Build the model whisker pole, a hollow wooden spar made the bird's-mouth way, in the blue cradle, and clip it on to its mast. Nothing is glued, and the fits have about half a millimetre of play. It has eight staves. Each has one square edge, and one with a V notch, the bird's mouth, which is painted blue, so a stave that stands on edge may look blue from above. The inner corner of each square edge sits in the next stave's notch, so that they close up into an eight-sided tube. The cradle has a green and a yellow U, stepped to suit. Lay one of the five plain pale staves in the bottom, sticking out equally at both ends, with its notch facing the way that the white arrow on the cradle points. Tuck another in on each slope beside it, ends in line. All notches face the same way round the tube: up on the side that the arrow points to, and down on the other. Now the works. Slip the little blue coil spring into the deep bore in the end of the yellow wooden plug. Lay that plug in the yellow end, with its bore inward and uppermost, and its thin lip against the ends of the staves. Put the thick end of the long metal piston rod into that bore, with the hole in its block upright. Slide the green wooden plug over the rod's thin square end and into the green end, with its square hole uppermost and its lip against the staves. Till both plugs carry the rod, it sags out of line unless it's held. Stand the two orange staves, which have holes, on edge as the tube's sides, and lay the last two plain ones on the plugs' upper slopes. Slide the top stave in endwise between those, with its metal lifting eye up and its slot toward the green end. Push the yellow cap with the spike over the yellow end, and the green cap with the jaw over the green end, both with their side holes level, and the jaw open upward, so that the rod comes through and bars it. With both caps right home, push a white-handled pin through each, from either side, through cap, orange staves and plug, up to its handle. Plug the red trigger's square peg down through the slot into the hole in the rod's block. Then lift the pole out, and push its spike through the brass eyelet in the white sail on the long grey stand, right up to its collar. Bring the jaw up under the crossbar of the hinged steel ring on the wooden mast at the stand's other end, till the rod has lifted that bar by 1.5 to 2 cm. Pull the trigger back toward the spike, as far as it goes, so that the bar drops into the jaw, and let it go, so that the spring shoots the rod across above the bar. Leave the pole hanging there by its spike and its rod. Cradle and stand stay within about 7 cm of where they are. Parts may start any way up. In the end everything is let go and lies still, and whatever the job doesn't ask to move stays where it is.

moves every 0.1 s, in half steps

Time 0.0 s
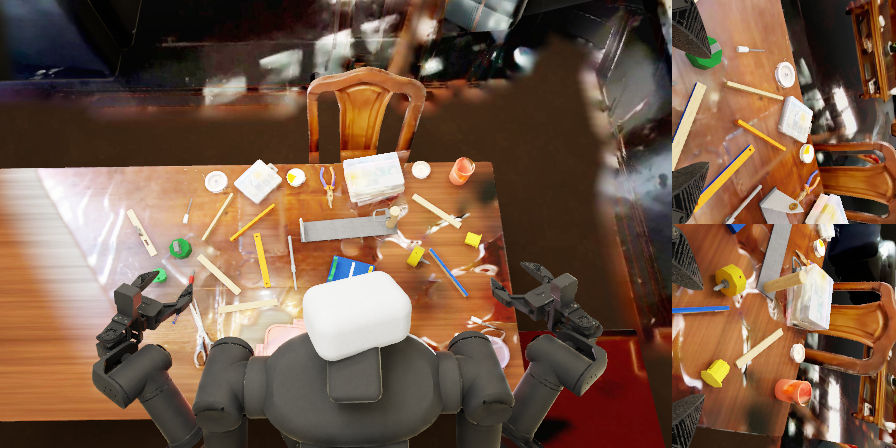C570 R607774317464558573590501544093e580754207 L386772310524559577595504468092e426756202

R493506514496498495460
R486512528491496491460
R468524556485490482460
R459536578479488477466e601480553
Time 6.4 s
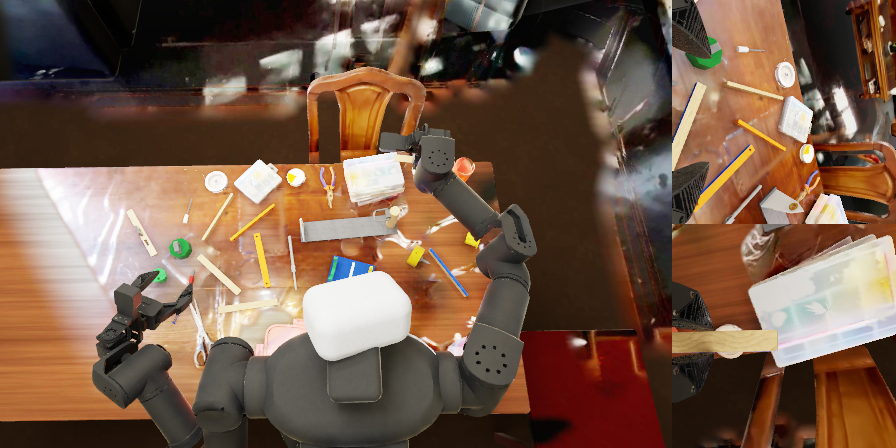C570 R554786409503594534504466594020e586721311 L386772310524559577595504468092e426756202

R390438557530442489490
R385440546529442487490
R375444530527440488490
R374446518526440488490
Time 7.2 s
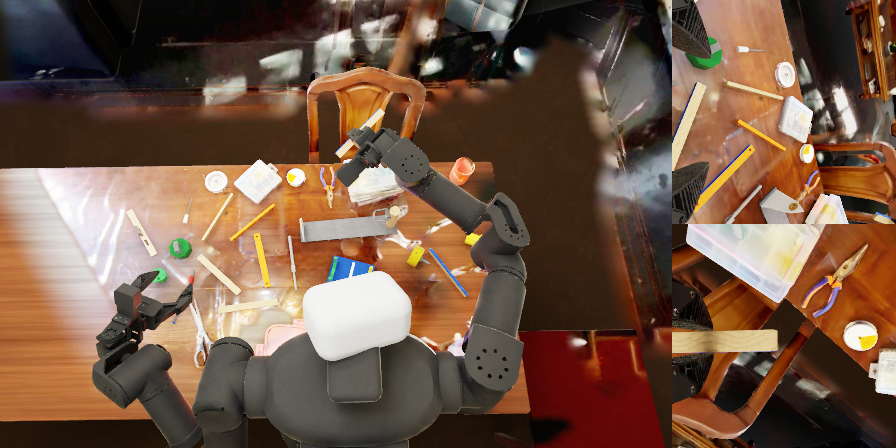C570 R503768413474578557430445544020e581716314 L386772310524559577595504468092e426756202

R382486439518438485490
R386494427516436486490
R399506414513438485490
R411514404510438484490
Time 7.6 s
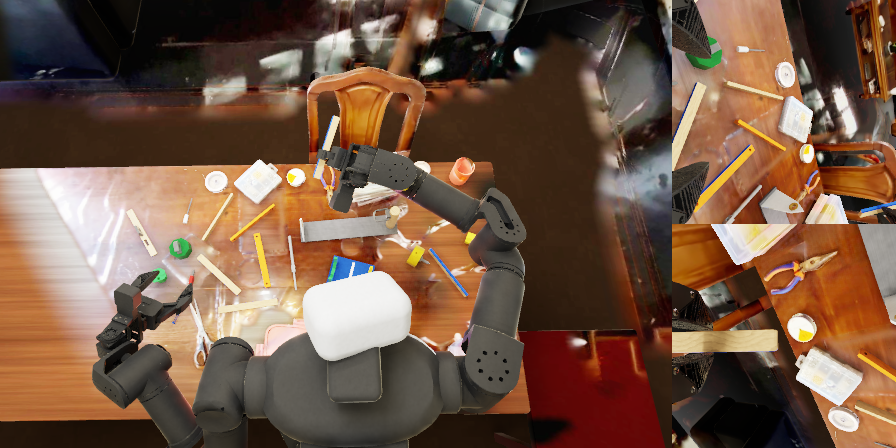C570 R481768396458576549413451502020e579714316 L386772310524559577595504468092e426756202

R427526393509438481490
R441532389509440481490
R460544382504440480490
R474550380502440479490
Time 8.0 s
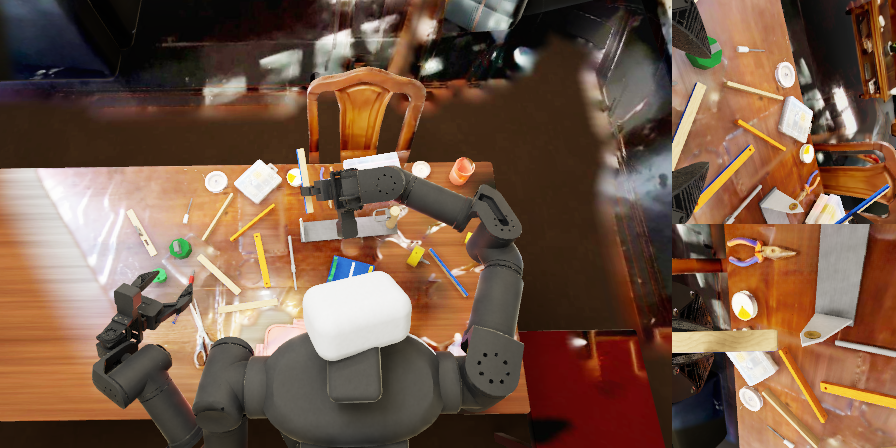C570 R471775375451581533414462466020e577712317 L386772310524559577595504468092e426756202

R498554384503444477490e490500502
R511556383502444475490e488502503
R529560386497448475490
R543560391497450473490
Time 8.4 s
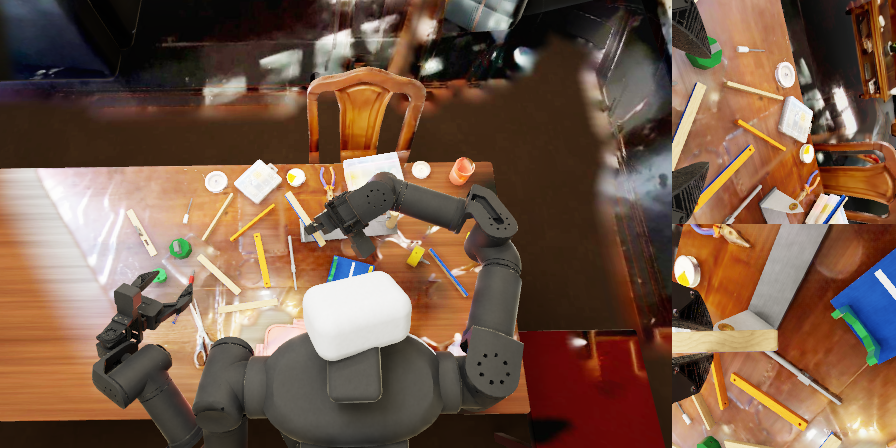C570 R475789348458590512432478430020e575712317 L386772310524559577595504468092e426756202

R562558404498450470490
R572558408498452470490
R587554421497456469490
R597550423494456468490
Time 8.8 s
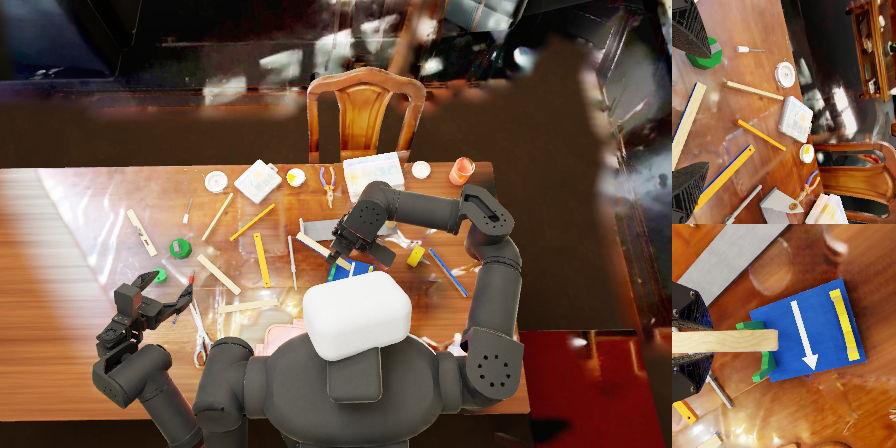C570 R492801329478598498455488411020e574710318 L386772310524559577595504468092e426756202

R596544441495462469490e496502500
R596544450496466471490e497504499
R569546464497476479490
R547546477498484486490
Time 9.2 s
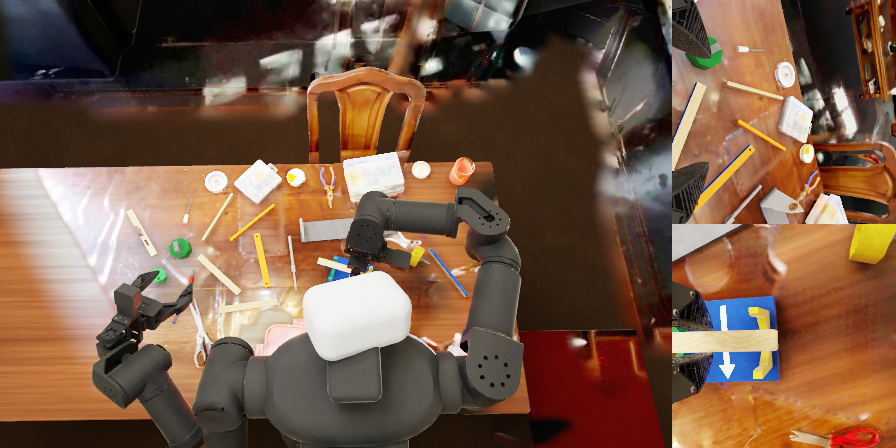C570 R509810321497600493473492404020e574711318 L386772310524559577595504468092e426756202

R520536486498494495490
R506528493e491488504
R499514498e492482506
R504502505
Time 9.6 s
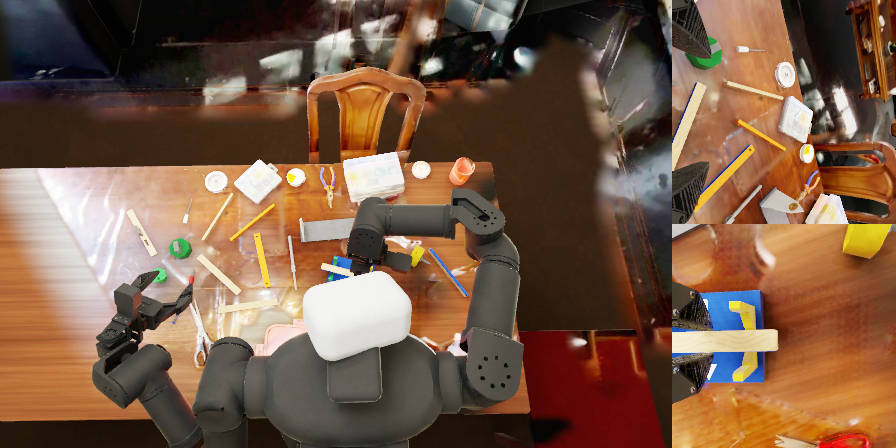C570 R511815319498600492474491404020e573710318 L386772310524559577595504468092e426756202

hold
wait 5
R501508502
R503518501
R504524498
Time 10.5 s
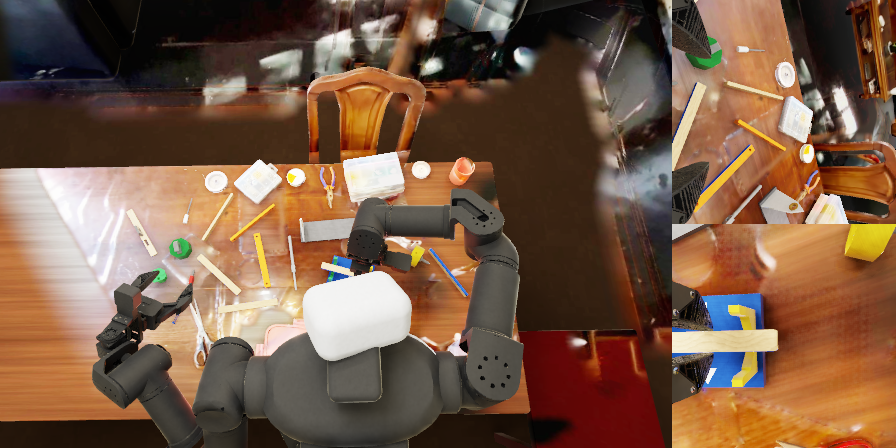C570 R511817320498600492474492404020e573711318 L386772310524559577595504468092e426756202

R500526496e490502502
R498520496e488496503
R504512500
R503508503
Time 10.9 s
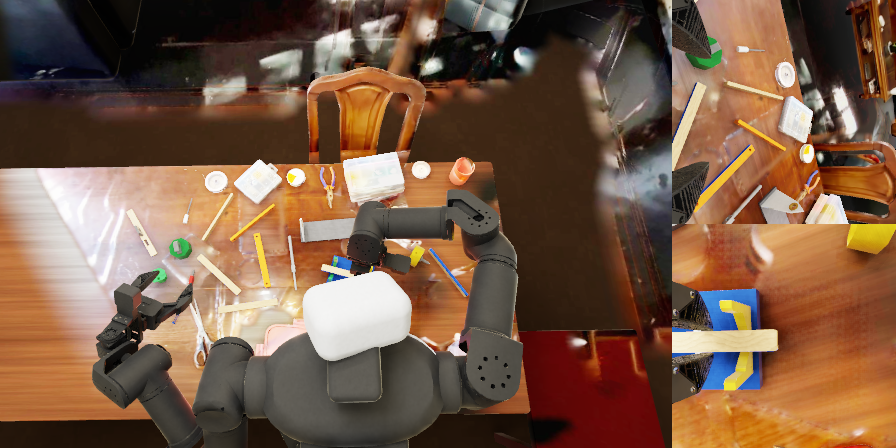C570 R511820319498600492474492404020e572711318 L386772310524559577595504468092e426756202

R500508500
R499506498
R501504497
hold
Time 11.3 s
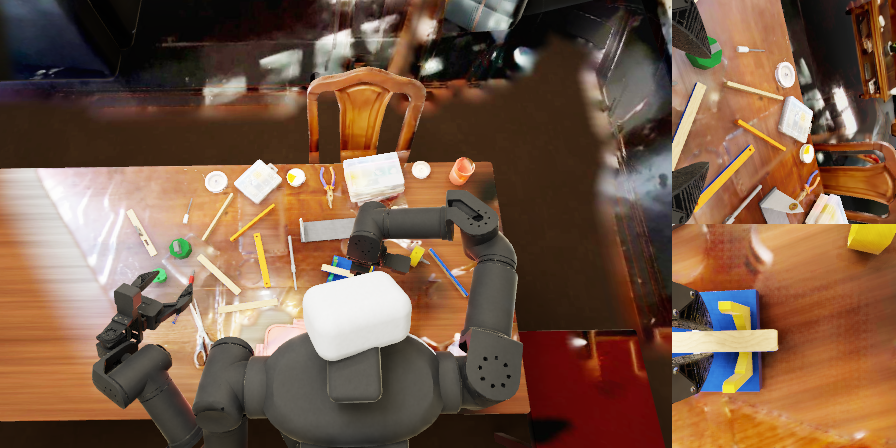C570 R511821320498600492474492404020e572711318 L386772310524559577595504468092e426756202

hold
R499502498499500498514
R499502498499500498506
hold
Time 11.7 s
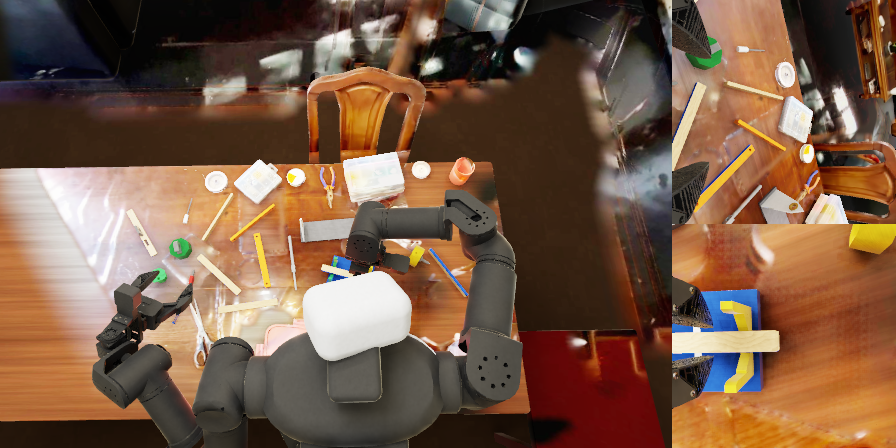C570 R511821320499600492474492404026e571711318 L386772310524559577595504468092e426756202

hold
hold
hold
R502494499
R501488502
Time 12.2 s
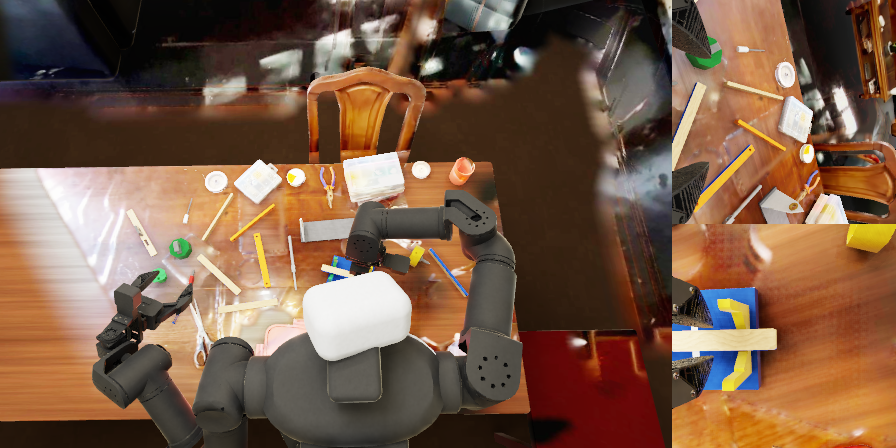C570 R511821319499600491474491404026e571711318 L386772310524559577595504468092e426756202

R500470504
R500456509
R498452510
R498454510
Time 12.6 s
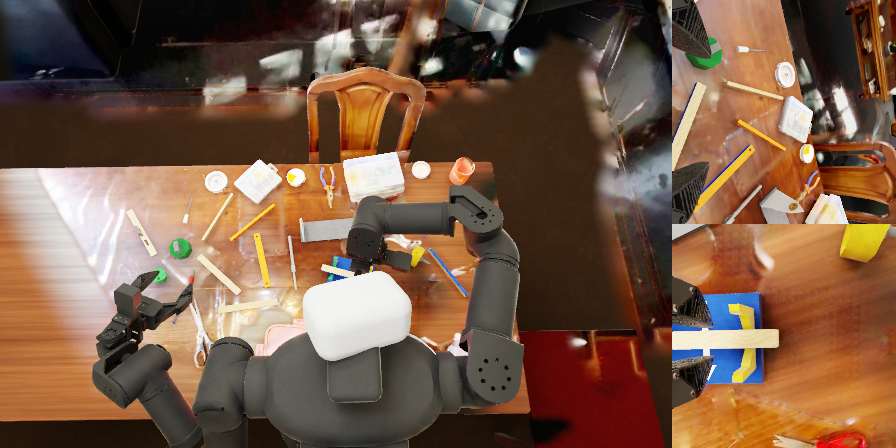C570 R511813319500600491474491404026e572707319 L386772310524559577595504468092e426756202

R499470507
R499488507e503480503
R499498503e501486502
R501498502
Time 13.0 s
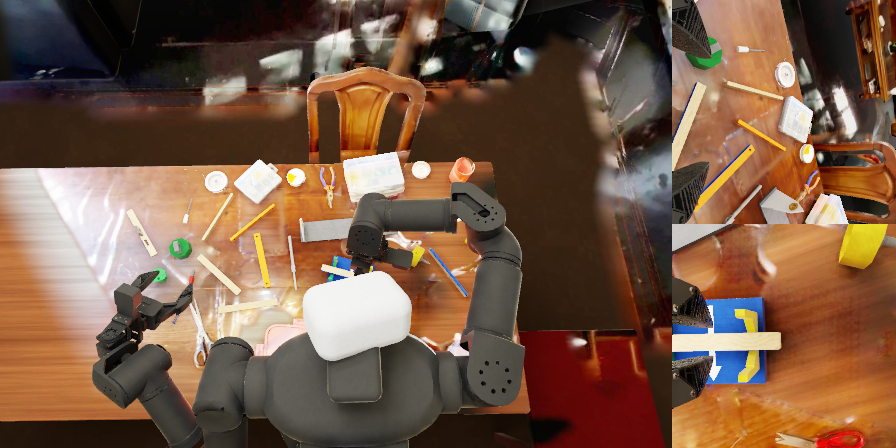C570 R511811320499600492474492404026e573704319 L386772310524559577595504468092e426756202

hold
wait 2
R513490501502504504500
R526482499504508505500
R562472501511516506500
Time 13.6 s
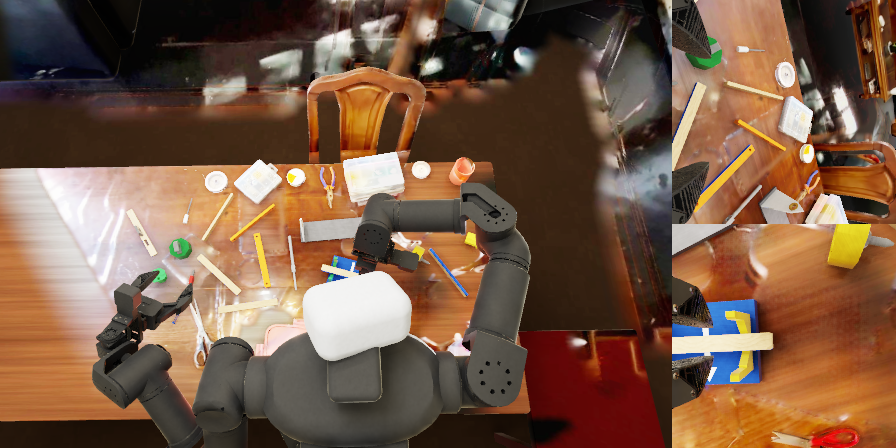C570 R516809320497600494470494405026e580703317 L386772310524559577595504468092e426756202

R584468497515522509500
R611478493518528511500
R622490489519530513500
R631506484517530514500
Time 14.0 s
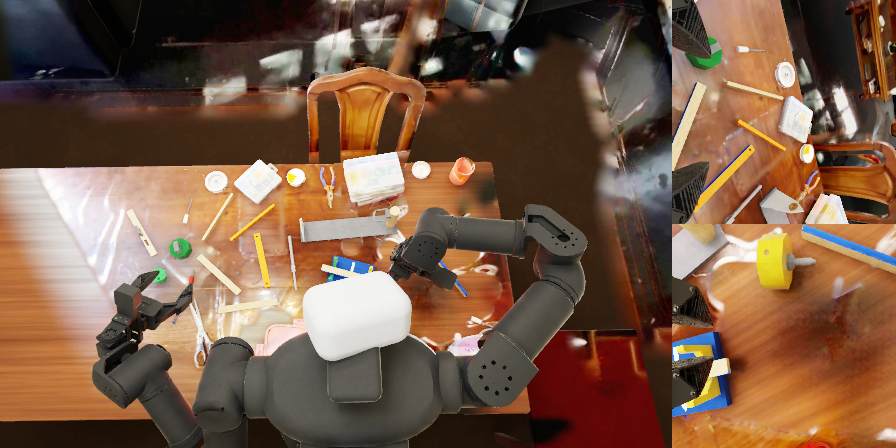C570 R535805320490599508455502411026e606701304 L386772310524559577595504468092e426756202

R629514485516532517500
R630522481515532519500e615506314
R630526481515532519500e588494306
R631532480515532518500
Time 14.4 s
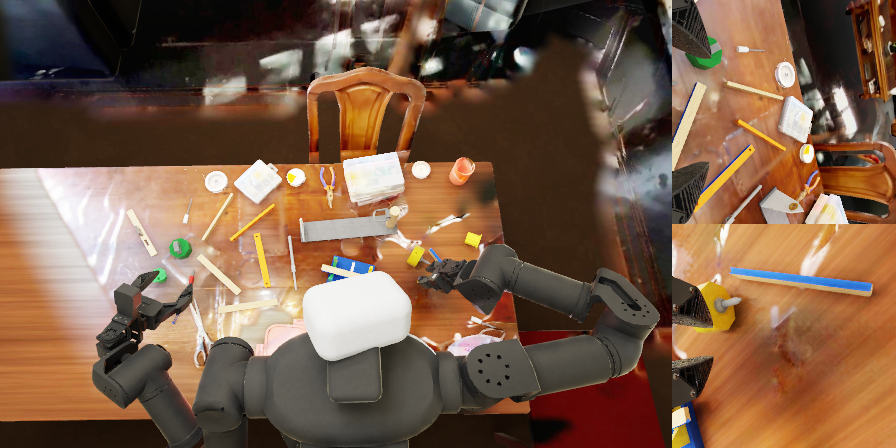C570 R563809319478594526434506425026e630700265 L386772310524559577595504468092e426756202

R631536480513532518500
R623540475510530517500
R617542478507526516500
R586534481505518511500
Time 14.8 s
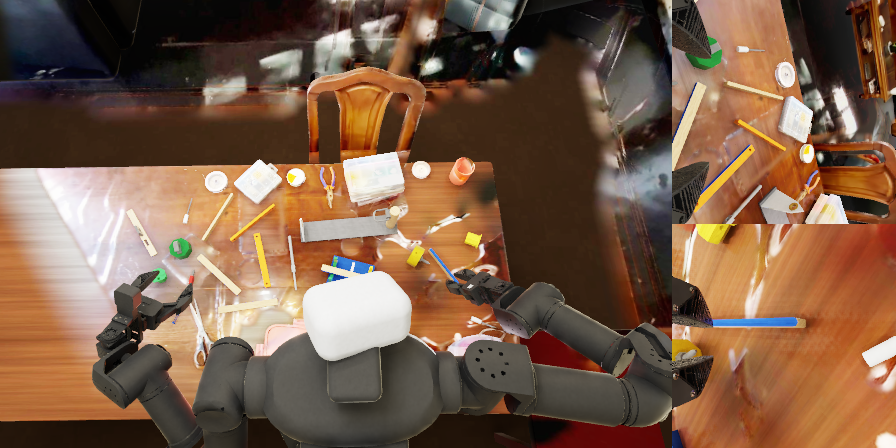C570 R585815318472588539420501439026e634695243 L386772310524559577595504468092e426756202

R566526485502514505500
R527512492502506504500
R515506493
hold
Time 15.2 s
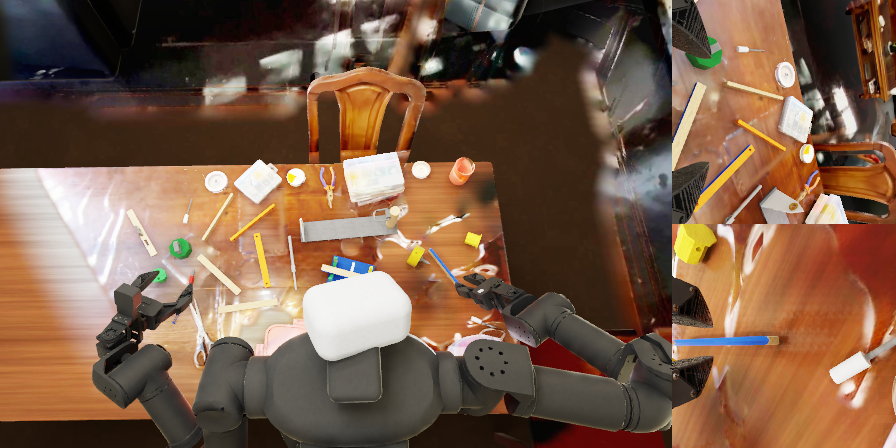C570 R591817316472587541418500443026e634695240 L386772310524559577595504468092e426756202

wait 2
R498512505
R494524511
R491532513
R490534511
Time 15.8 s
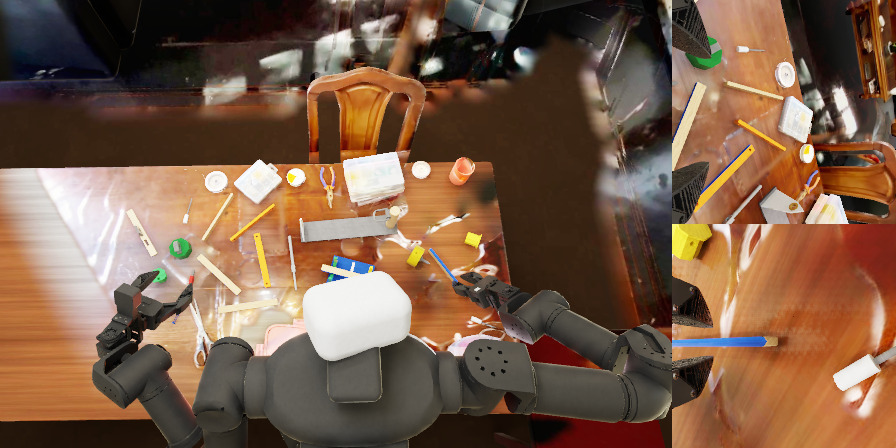C570 R589822319472586542418501443026e634697245 L386772310524559577595504468092e426756202

R492530510
R494526507
R498518505
R497512503
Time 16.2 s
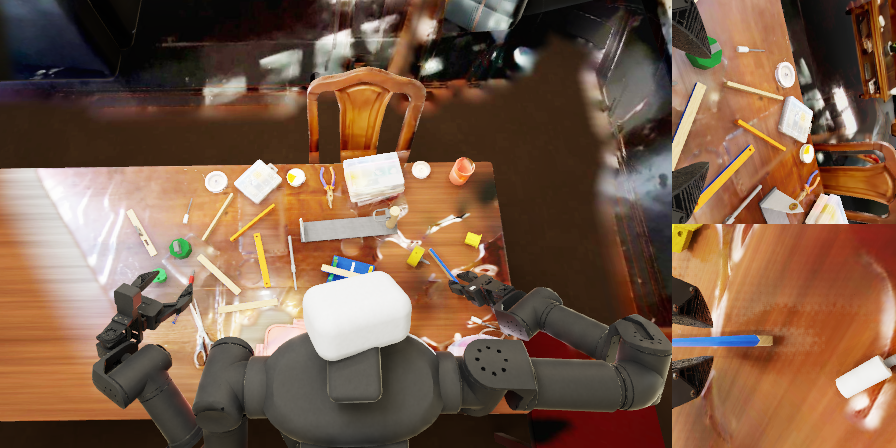C570 R588826320472587541418500443026e634699249 L386772310524559577595504468092e426756202

R499506503
hold
hold
hold
hold
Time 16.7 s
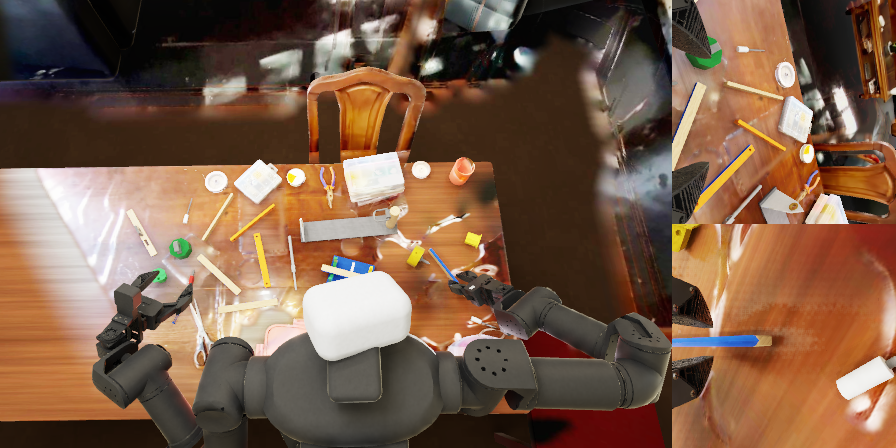C570 R588826320472587541418500443026e633700250 L386772310524559577595504468092e426756202

R500500500498500501474
R500500500498500501474
R501500502500500500482
R500498504502500499492
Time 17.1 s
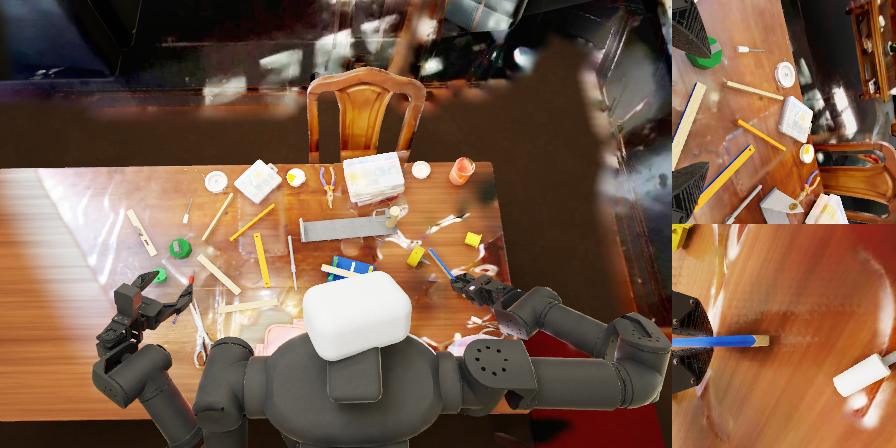C570 R588827320472587540418500443009e633700250 L386772310524559577595504468092e426756202

R499498503502500499492
R498498501500498500492
hold
hold
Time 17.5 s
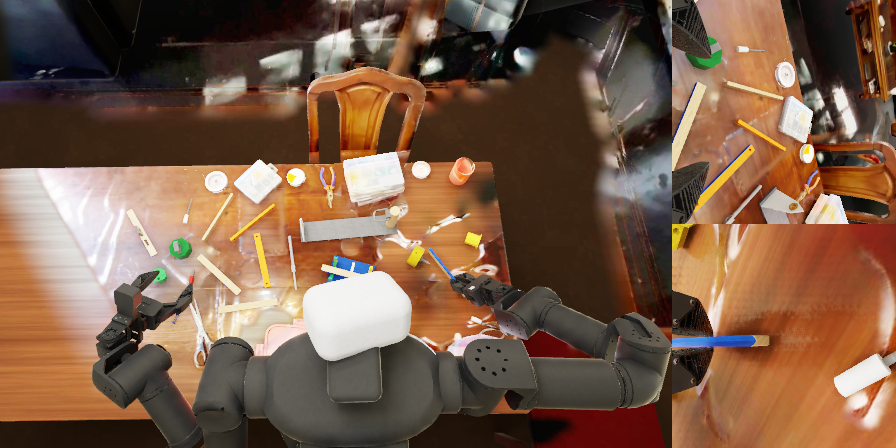C570 R588827320472587540418500443009e633700250 L386772310524559577595504468092e426756202

hold
hold
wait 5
R500494500 L517500503499506503460
R500490500 L533498505500512504460
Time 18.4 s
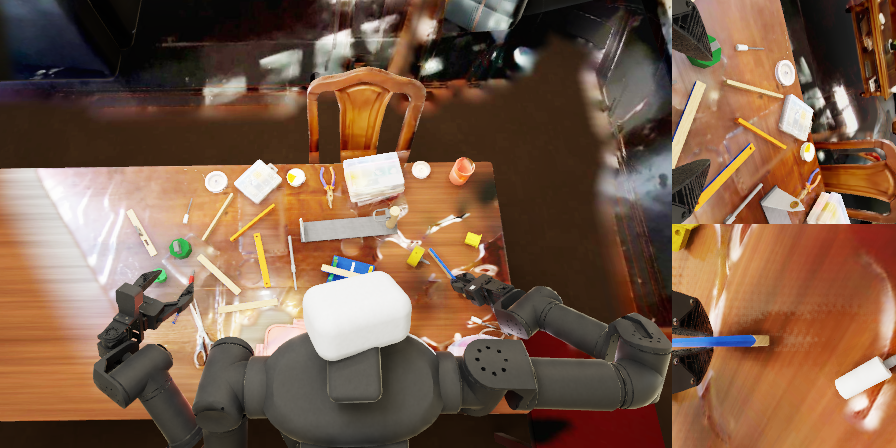C570 R588826320472587540418500442009e634699249 L388772310525559577594505466080e425755201

R499470503 L567496511499524512460
R498452501 L593498515498532514460e478468466
R492430506 L619498521498540516466e466460465
R483418506504498498492 L630502516499546518476
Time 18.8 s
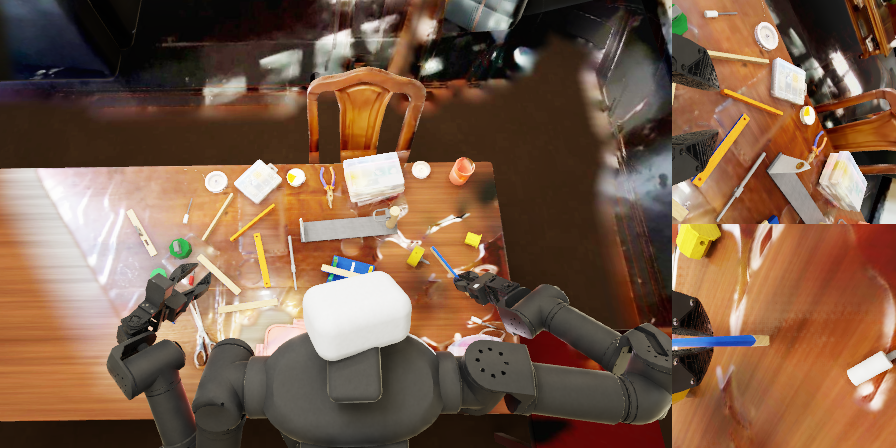C570 R588818319472588540418500442009e634696244 L403772313533562571585513449036e422751197

R451416513508488494492 L636502519501548517487
R423422515509480491492 L636504519503548516495
R392432518512472488492 L639506520504550514500e434480519
R375442519514468483492 L638510519506550513500e427484538
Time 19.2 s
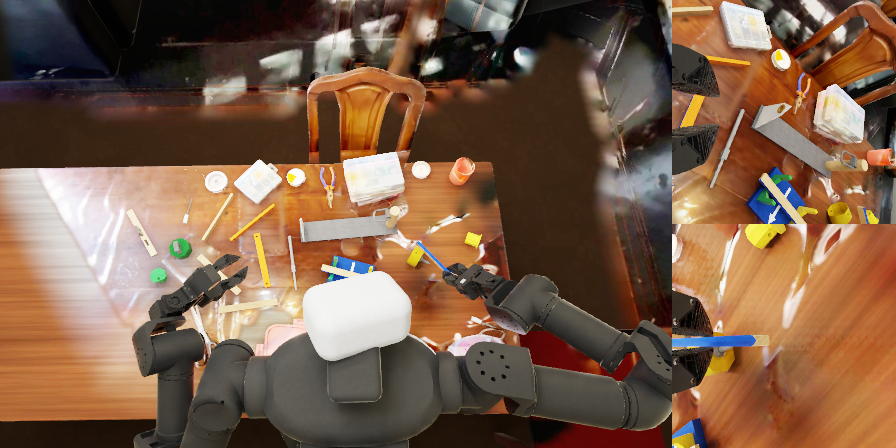C570 R573802322475588541428512432009e633695246 L432772318549566557558524422025e410747200

R357450519514464483492 L635516518508550512500
R354454518514464483492 L637516517509550509500
R356460517514464483492 L634520518508548507500
R356464517514462483492 L634522518510548507500
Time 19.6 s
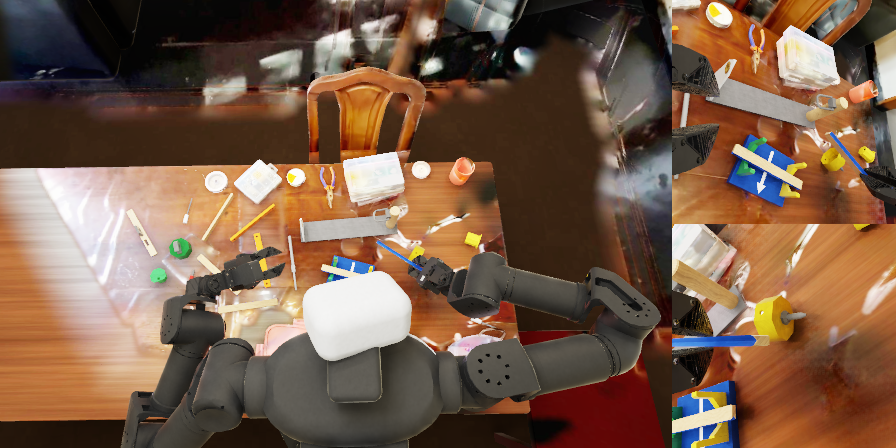C570 R546794325477587543449527418009e627702273 L459776323561566543528533410025e398747214

R356472517513462481492e403574663 L632526519511548506500
R357478519512462479492e374578654 L631530517511548504500
R356486512510466484492 L619528516512544503500
R373490511510468484492 L608526515512540501500
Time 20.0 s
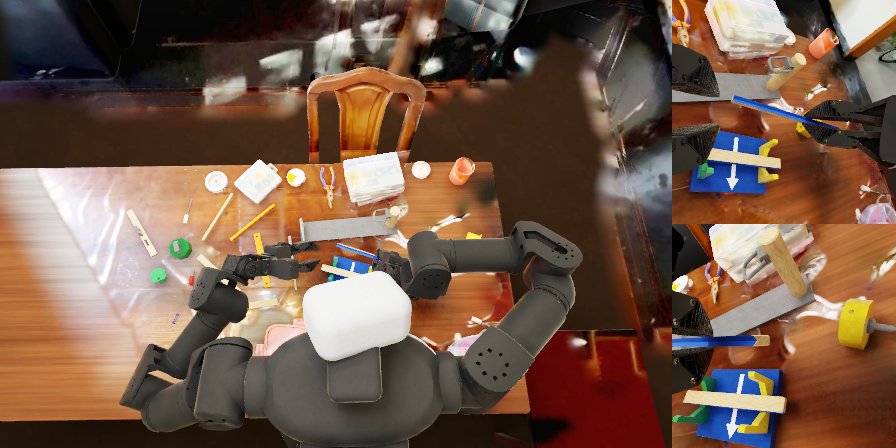C570 R519790328479586546476541412009e605713302 L483781326571565528497542409025e394750235

R411494507507478486492 L577520511507528501500
R442496507504486489492 L552514509504518500500
R474500505502492495492 L526506504502510499500
R492502501 L509502500
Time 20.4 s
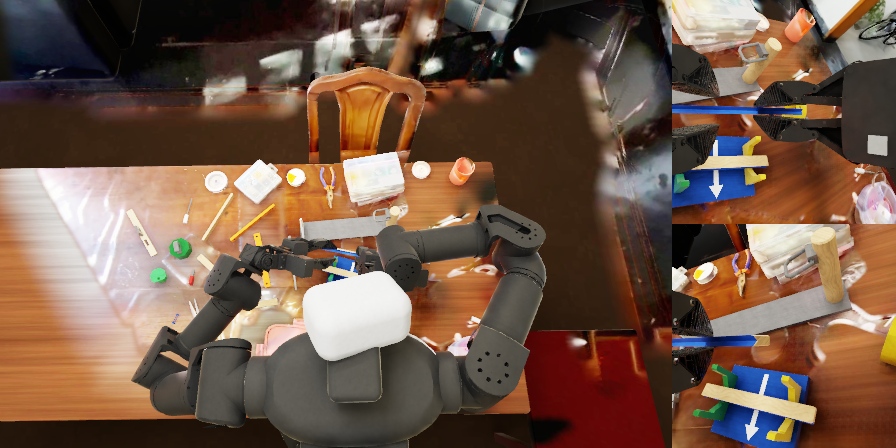C570 R508790329480586546487545411009e590713311 L492783328573565521487544411025e397753243

Re501490502
R501502497e501490502
hold
hold
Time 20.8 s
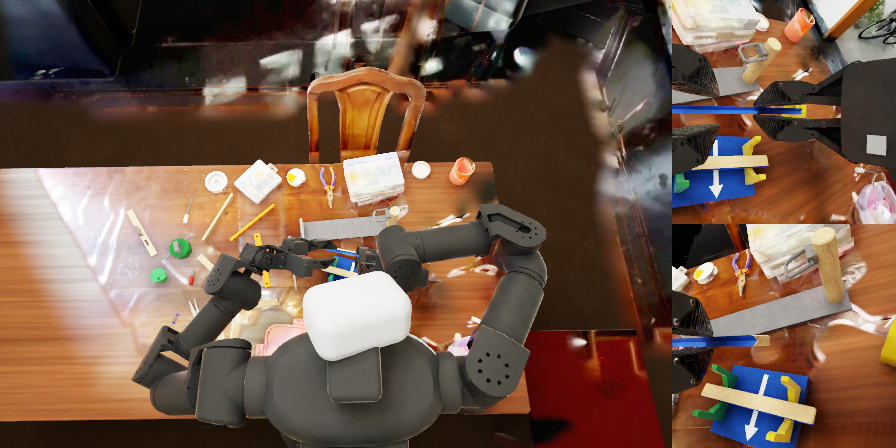C570 R508790329480586546487545411009e590712312 L492783328573565521487544411025e397753244

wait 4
L510508502
L518516505
L527524507500498500500
L530526508
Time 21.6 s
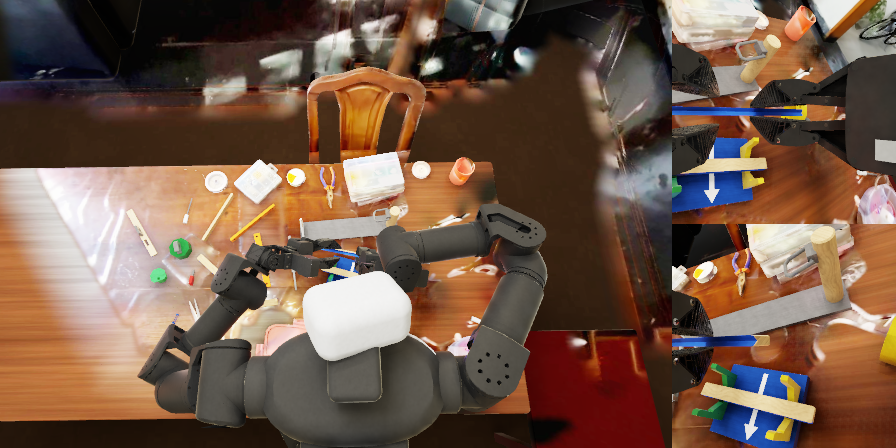C570 R509790329480586546487544411009e590712312 L496787329573565522487544411025e400755245

L531524506
L526522508
L518516505
L512512503
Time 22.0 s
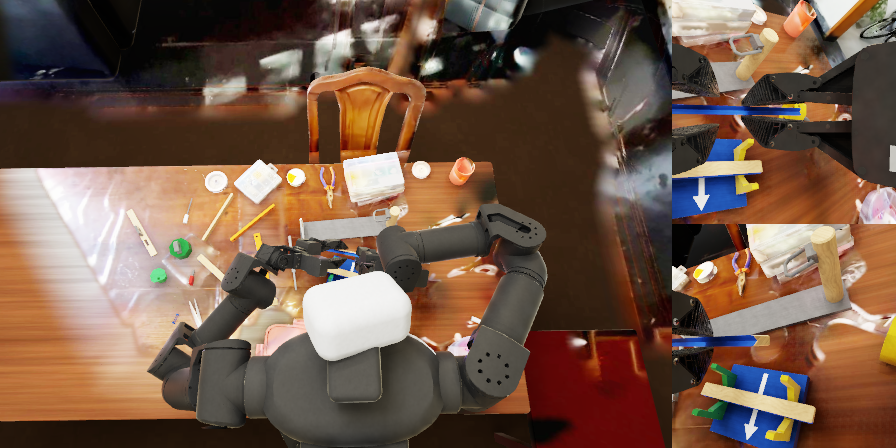C570 R509790329480586546487544411009e590712312 L500790330573565521487544411025e403758247

L508506503
hold
hold
hold
hold
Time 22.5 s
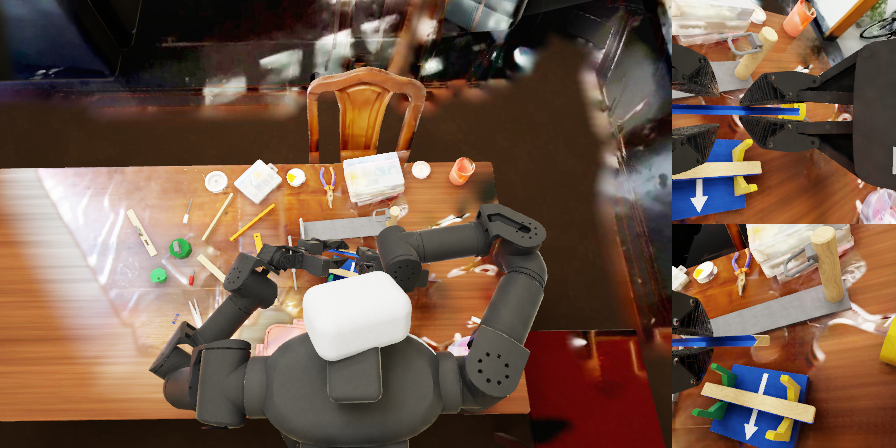C570 R509790329480586546487544411009e590712312 L501791330573565521487544411025e404758247

L498500501503500501476
L498500501500500500476
L499500498500500500484
L499500498500500500492
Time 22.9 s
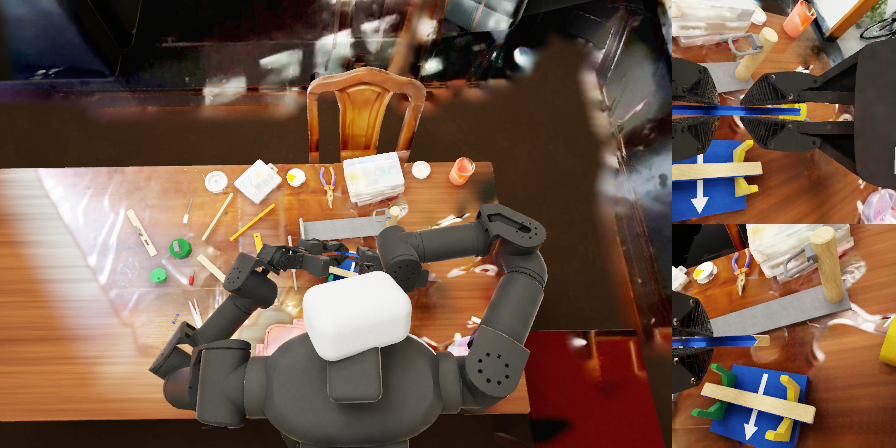C570 R509790329480586546487544411009e590712312 L501791330573565522487544411009e404758247

L500500500500500500492
L500500500500500500492
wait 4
R499500498500500500515
R499500498500500500515
R500500500500500500513
R500500500500500500506
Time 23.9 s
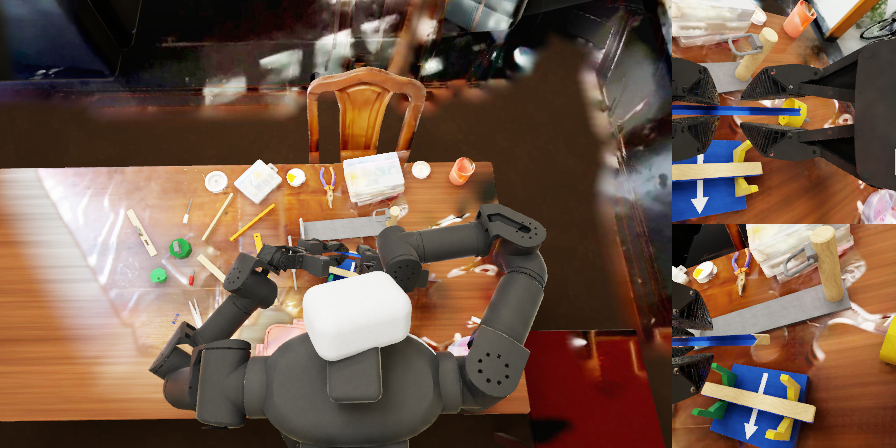C570 R509790329480586546487544411022e590712312 L501791330573565522487544411009e404758247

hold
hold
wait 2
R501494497
R502490495
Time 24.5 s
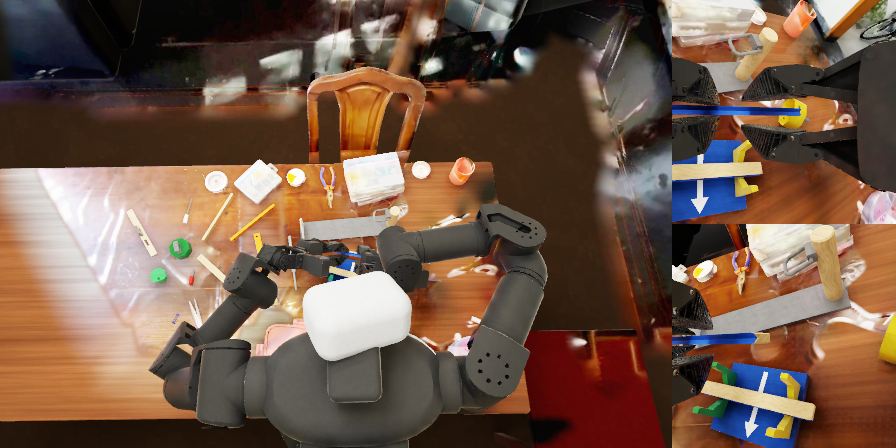C570 R509789328480587546487544411022e591711312 L501791330573565522487544411009e404758247

R506474489
R510458482
R521446479e522450499 L500512485501500506492
R534442478e533444491 L502526471501500513492
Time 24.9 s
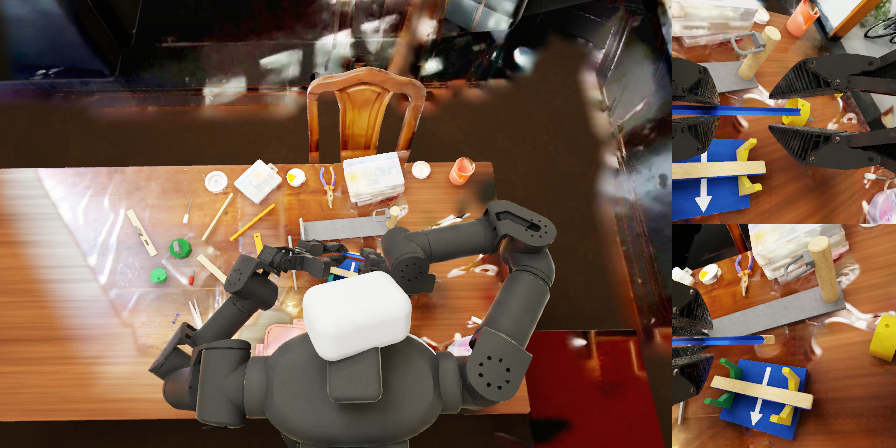C570 R511783324479587545487543411022e592706312 L501792330572566523487545412009e403758247

R560456486 L507552442501500522492
R574472493 L509570423502502528492
R566486501 L513560428499504522492
R550496504 L511544447498502514492
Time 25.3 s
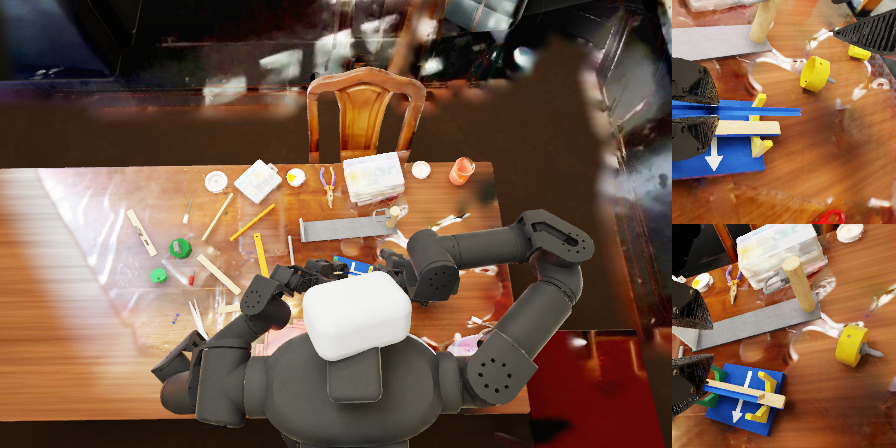C570 R524777322480586546487544411022e606701304 L501804318559577524479543412009e404758242

R527500501 L506522475499500507492
R508500499 L507508486
hold
hold
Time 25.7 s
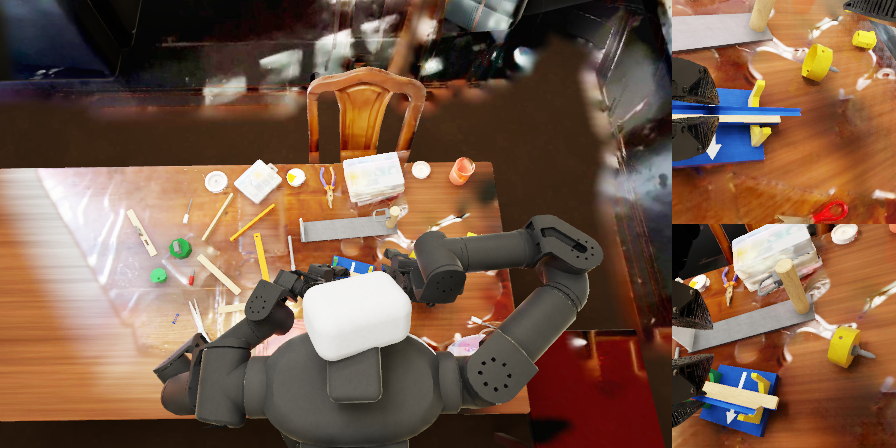C570 R527777322480586546487544411022e609701301 L502806316557579524478542412009e405759241

hold
L500512500
L500526500
L499540498
L500542496
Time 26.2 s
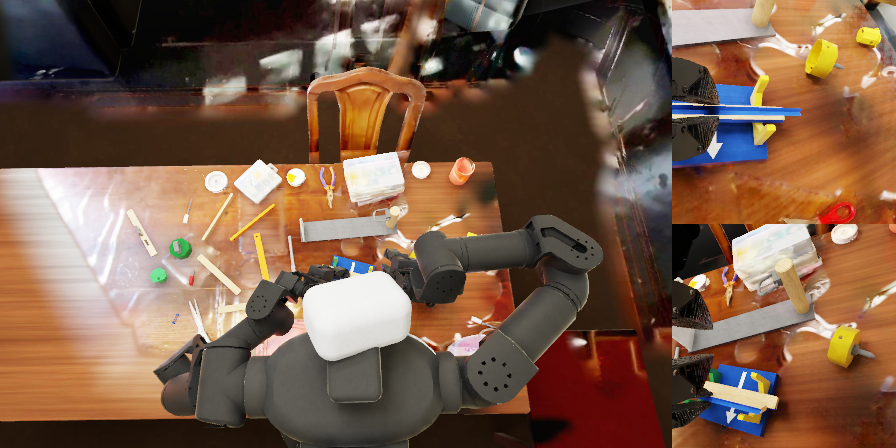C570 R527777322480586546487544411022e609701301 L502811316557578524478543412009e405759240

L500536496
L500530496
L499522498
L499518498
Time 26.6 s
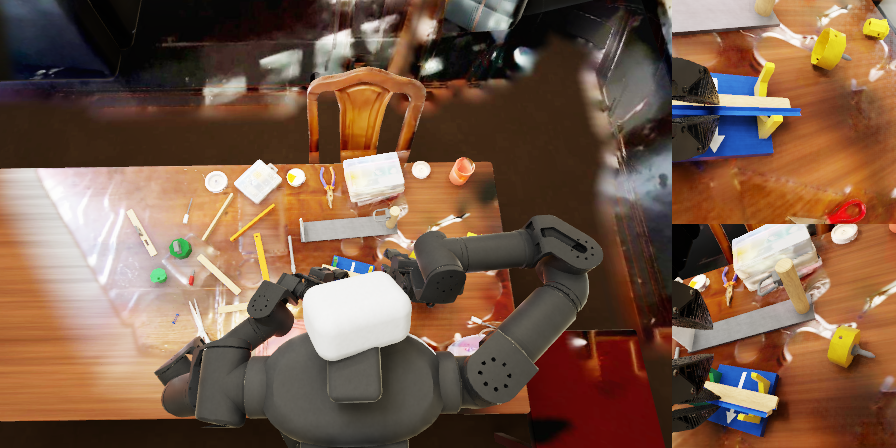C570 R527777322480586546487544411022e609701301 L502816316557579524478543412009e405759240

L500512500504500498492
L502510499508500499492
L498510496510500498492
L498508495510502498492
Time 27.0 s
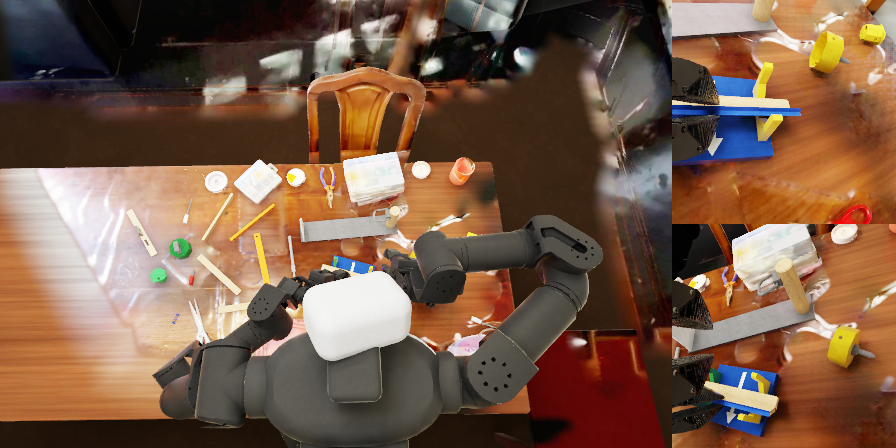C570 R527777322480586546487544411022e609701301 L503817316559576528479548415009e404759238

L496508495
L496504500
hold
hold
L498502501500500500514
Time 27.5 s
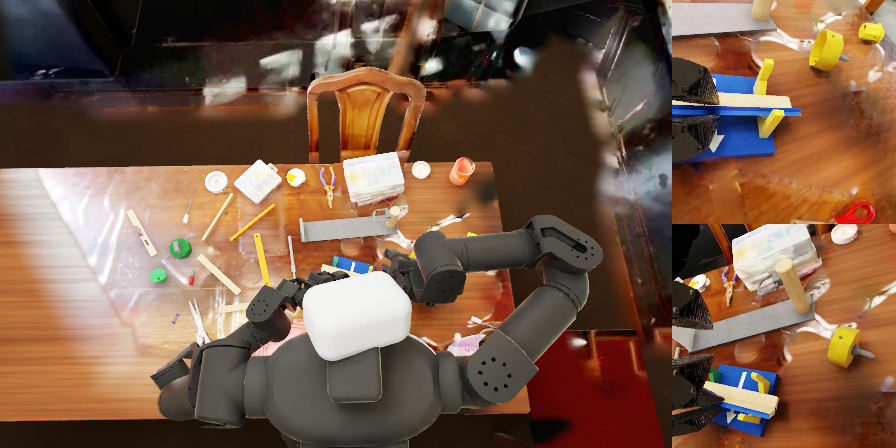C570 R527777322480586546487544411022e609701301 L502818315559575529479550416009e404758237

L498502501500500500506
hold
hold
hold
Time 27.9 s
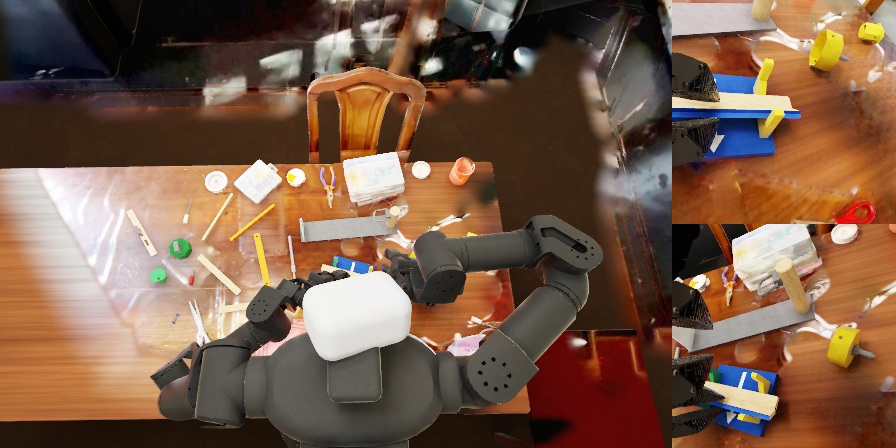C570 R527777322480586546487544411022e609701301 L502818316559575529479550416014e404758237

hold
L495496498
L492490497
L485478491
L477470488
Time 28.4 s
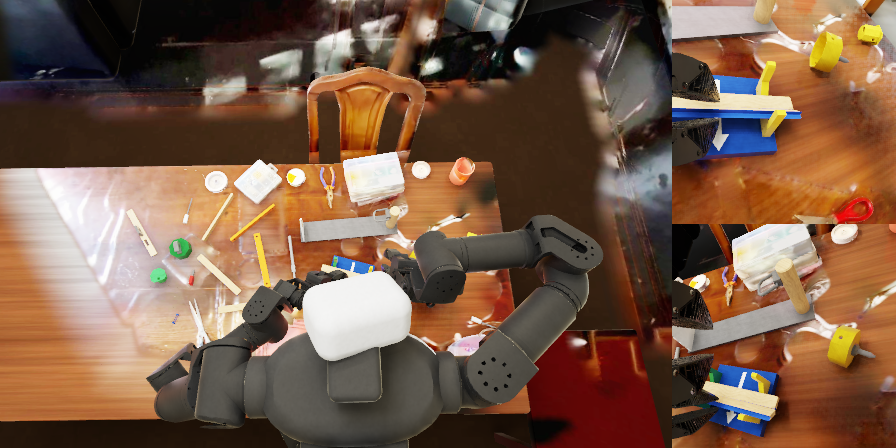C570 R527777322480586546487544411022e609701301 L501816315559575529478550416014e402757236

L472466486
L472466486
L485478491
L495492498
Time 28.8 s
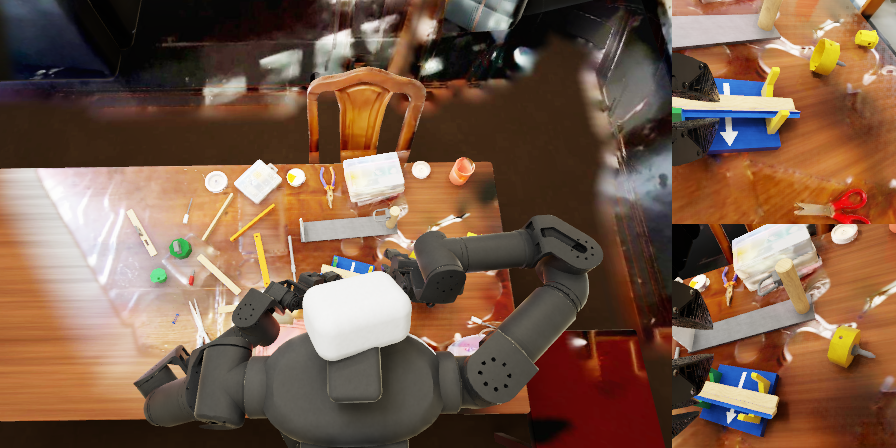C570 R527777322480586546487544411022e609701301 L496810313559575529478550416014e397753234

hold
hold
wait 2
L491490500499500503525
L482480499498500505525
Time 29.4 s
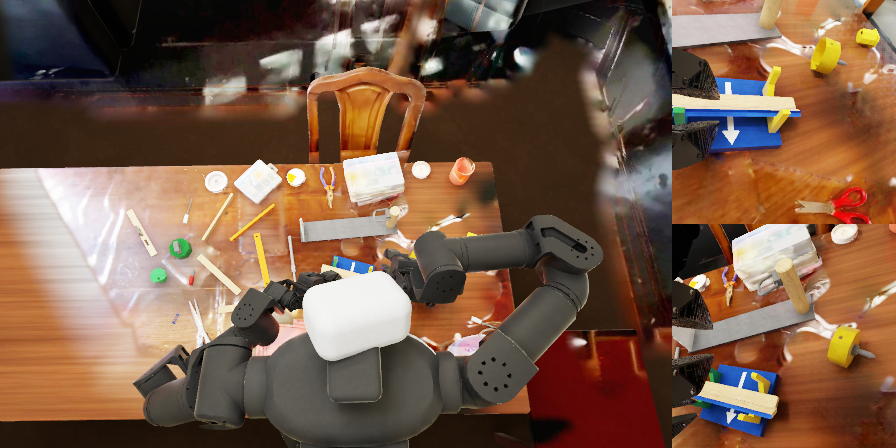C570 R527777322480586546487544411022e609701301 L495810312558576529478549416019e397753234

L450470505499504512520
L422466507498506516508
L388476514497508523500
L370490513495510528500
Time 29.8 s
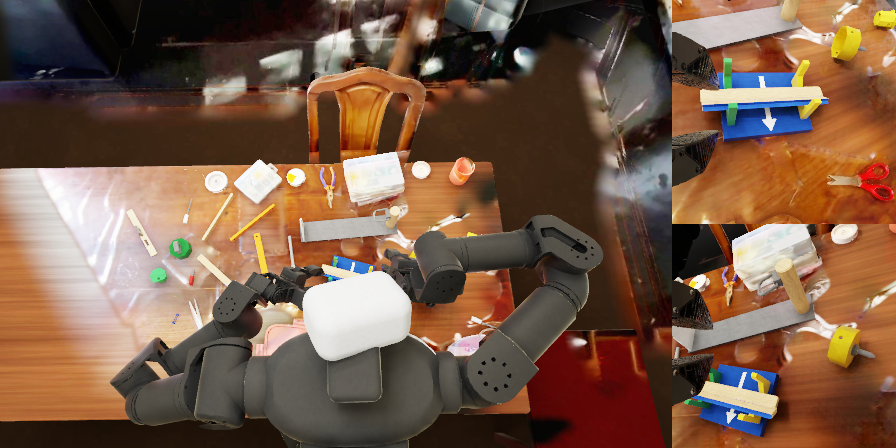C570 R527777322480586546487544411022e609701301 L481805312551583524470543415038e388745236

L358500516496510530500
L360506515496510530500
L357514514494510531500
L358518512494510529500
